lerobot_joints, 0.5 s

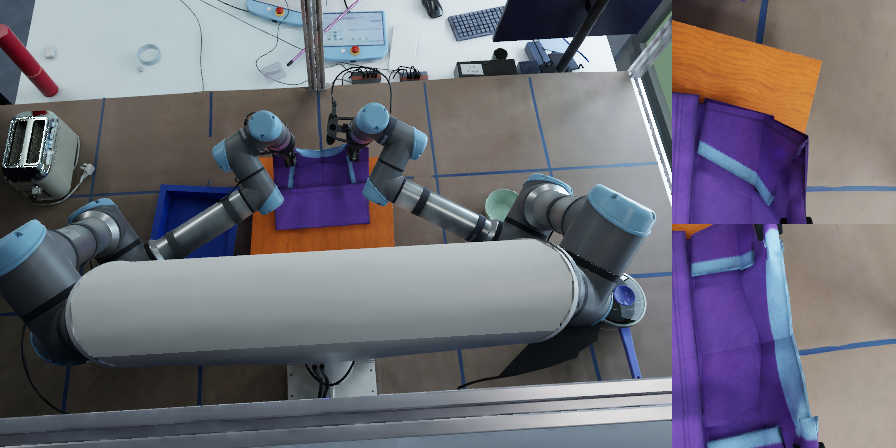R joints 44 -45 91 -83 108 -19, 609 -103 220, 29 15 -95, 95 -17 27, 12. L joints -44 -138 -89 -98 -109 -162, 607 81 218, 28 -15 -95, 95 14 27, 12. Camera -192 -11 1624, 36 -2 -93, -7 -100 -1
{"right_j1.pos": 44.2, "right_j2.pos": -44.8, "right_j3.pos": 91.1, "right_j4.pos": -82.8, "right_j5.pos": 108.3, "right_j6.pos": -18.9, "right_grip.pos": 13, "left_j1.pos": -44.1, "left_j2.pos": -138.1, "left_j3.pos": -88.9, "left_j4.pos": -98.1, "left_j5.pos": -108.5, "left_j6.pos": -161.6, "left_grip.pos": 14}

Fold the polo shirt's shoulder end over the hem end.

{"right_j1.pos": 25.5, "right_j2.pos": -61.5, "right_j3.pos": 115.2, "right_j4.pos": -77.9, "right_j5.pos": 74.5, "right_j6.pos": -18.4, "right_grip.pos": 0, "left_j1.pos": -25.7, "left_j2.pos": -121.6, "left_j3.pos": -113.3, "left_j4.pos": -102.2, "left_j5.pos": -74.7, "left_j6.pos": -161.9, "left_grip.pos": 0}
